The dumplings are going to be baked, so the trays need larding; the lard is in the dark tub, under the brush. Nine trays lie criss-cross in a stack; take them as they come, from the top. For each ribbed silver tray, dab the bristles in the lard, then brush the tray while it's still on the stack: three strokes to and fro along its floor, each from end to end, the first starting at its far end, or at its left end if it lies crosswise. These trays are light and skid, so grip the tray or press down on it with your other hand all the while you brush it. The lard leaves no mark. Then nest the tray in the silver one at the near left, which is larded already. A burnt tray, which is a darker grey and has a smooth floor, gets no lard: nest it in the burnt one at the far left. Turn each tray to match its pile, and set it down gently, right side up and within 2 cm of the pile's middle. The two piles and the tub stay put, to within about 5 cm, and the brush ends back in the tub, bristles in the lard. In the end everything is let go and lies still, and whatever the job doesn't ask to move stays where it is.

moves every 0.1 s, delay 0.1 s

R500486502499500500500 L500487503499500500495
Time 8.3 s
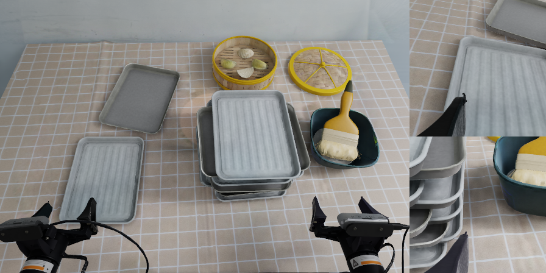C560 R579654297504537593600499496100 L428652296500537593598484506100

R501472504498500500500 L500474505498500500495
R502447511496501500493 L500451514496500500487
R502429518494501500493 L500434523494500500489
R504422530492502499490 L508431535492502497484
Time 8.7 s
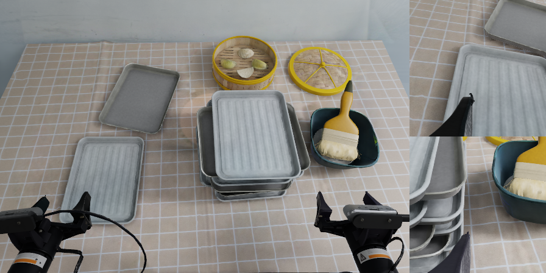C560 R579644299505542591600499495096 L427643299500541591599484507088

R505424538491502499493 L516434543491505493489
R508434550489504500491 L534448547489509487486
R512442557488505501493 L548458548488512482490
R517457566486506501491 L561471547486513481486
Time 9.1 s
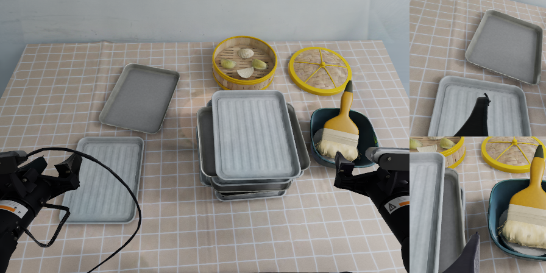C560 R581620313507552585600499493084 L433621313509550586597478503068

R521468572485507502493 L567478546485513480490
R523488575484507503491 L572489542483512481487
R525501575483507503493 L575497539482512483491
R527520571481506504491 L578507532480512485488
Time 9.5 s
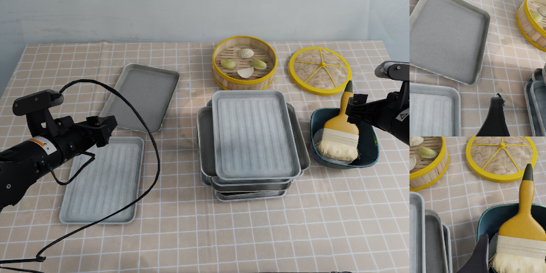C560 R587612337512568573599499485072 L455615328532560574591459494051

R528532566481506504494 L579515527479511486491
R528545557481505504492 L579523518479511488488
R528554550481505505494 L579528512478510490492
R525561538480504505494 L574535504478509492490
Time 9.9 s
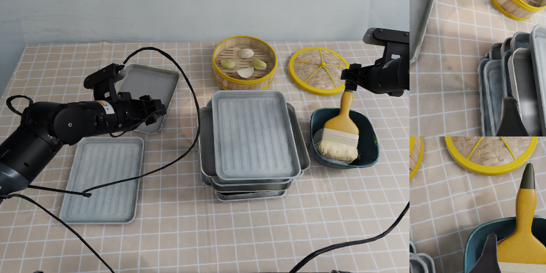C560 R596625360512584553598499478062 L480623338548570553584446495035

R523564529481504505500 L569539498478508494493
R517553516484503504500 L552534494482506496494
R512540508488502503500 L539527492486505497500
R507519504494501502500 L522513494493503498500
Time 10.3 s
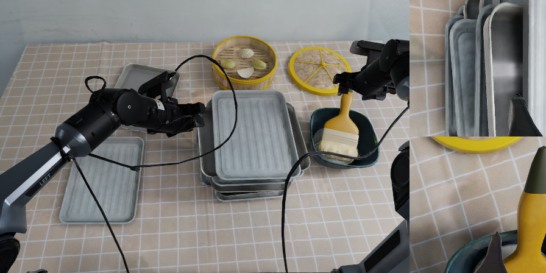C560 R603647368509594532597499474058 L500636338555577531581442502026

R504503503 L513503496497501498500
R502496502 L507498498
R502494502 L506497499
R502495502 L506497499
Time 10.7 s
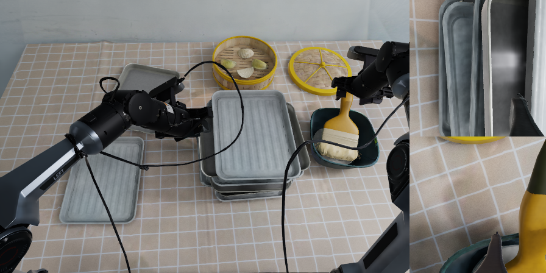C560 R603651368508596528596500473058 L503639336556578527581441503025

R502495502 L505497500
R502496501 L505497500
R501497500 L503498500
hold
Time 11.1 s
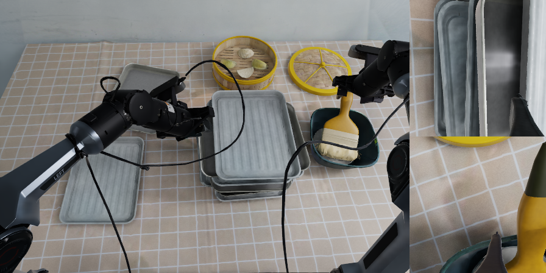C560 R604651369508595529596500473058 L504638336557578527580440503025

hold
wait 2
R502506505501502500500 L506506503
R503513510501504500500 L511512506
R504522513501505500500 L515517508
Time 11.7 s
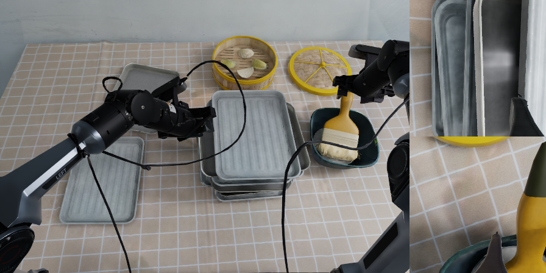C560 R604651369508595529596500473058 L505639336557578527580440503025

R504528514501506500500 L515518509
R504525512500504500500 L513515508
R503522509 L511512508
R502515505 L506506505
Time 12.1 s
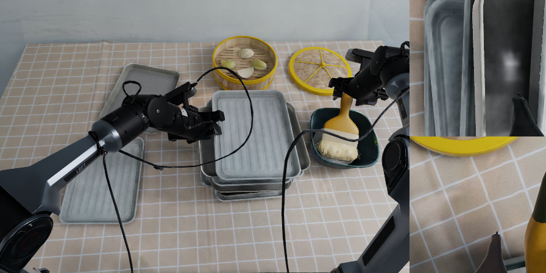C560 R605658372508595528595501468058 L510646338556578526580441504025

R502507504 L503501504
R502504503501501498460 L501499502502500499490
R501503502501500498460 L500498502502500499490
R501503502501500498460 L500499502501500500495
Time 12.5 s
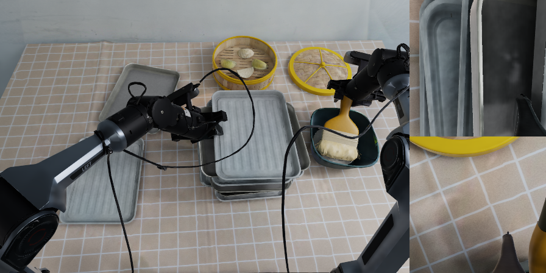C560 R605660373509596528595501468037 L511647339557578526580440504018

R501504501500500499470
R501504501500500499470
R501503501500500499470
R501503501 L499500500501501500484
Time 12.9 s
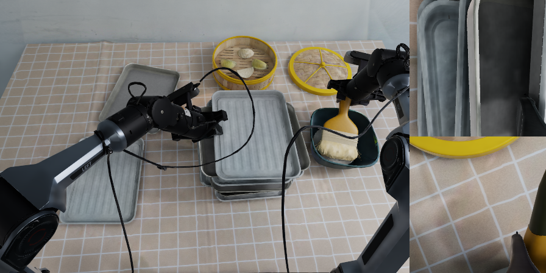C560 R605660373509595528594501467031 L511647340557577527580440504016

R501503501 L499500500501500500484
R501503501 L499500500501500500495
R500502500 L499500500500500500495
R500502500 L499499500500500500495
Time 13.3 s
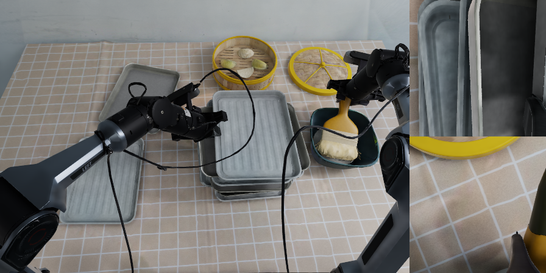C560 R605660374510595529594500467031 L511647340557578527580440503006

R501492500
R501481500
R501468500506500498490
R501457498512500496490
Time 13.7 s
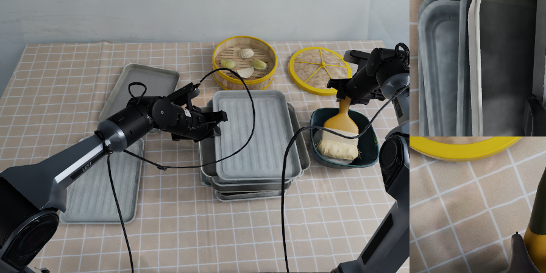C560 R606659374510595529594500467031 L511647340557578527580440503006

R500446492523500493490
R499439488530500491490
R499443487531500491490
R498448489529500491490
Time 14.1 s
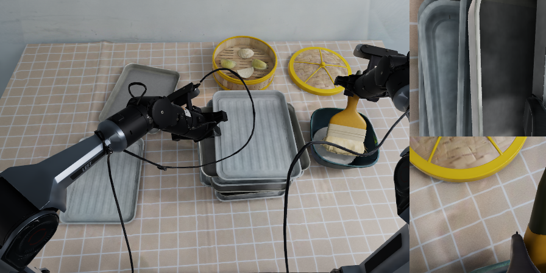C560 R607647371518585550595499468031 L511647340557578527580440503006

R497463493520500494490
R497476497511500498490
R498483499505500500490
R498486499
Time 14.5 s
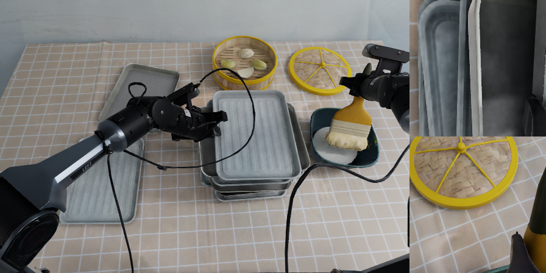C560 R607639369523573565594500467031 L511647340557578527580440503006

R498487499
R498487499
R498489499
R498492499
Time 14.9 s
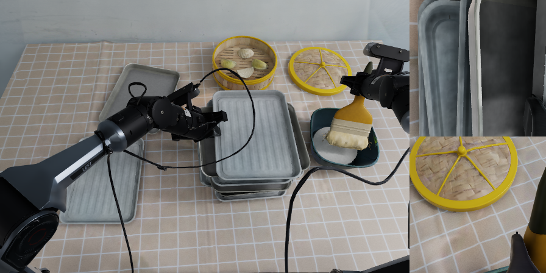C560 R607638369523572566595500467031 L511647340557578527580440503006

R499495500
R499497500
R499498501
hold
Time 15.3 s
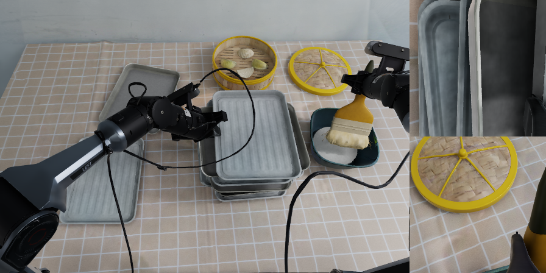C560 R606636369522572566595500467031 L511647340557578527580440503006

hold
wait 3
R498510500
R496519500
R496524501
